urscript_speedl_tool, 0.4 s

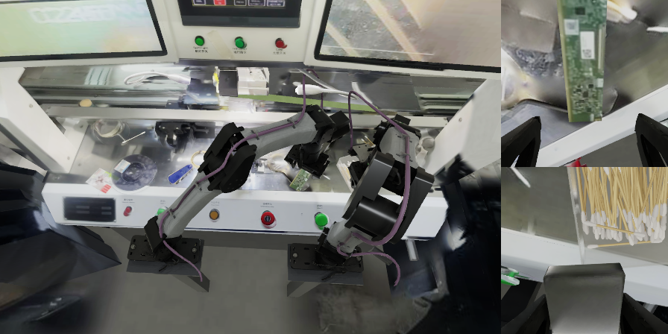R 327 770 371, -1 100 -1, 98 1 20, 47. L 165 794 429, 3 100 0, 83 -2 -56, 66. Camera 857, -1 87 49, 100 1 0

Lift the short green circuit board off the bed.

speedl(in_tool([0.000, 0.000, 0.001, 0.00, 0.00, 0.00]), a=5) # right
rq_move(154) # right
speedl(in_tool([0.007, 0.003, 0.028, -0.01, -0.01, -0.02]), a=5) # left
rq_move(67) # left
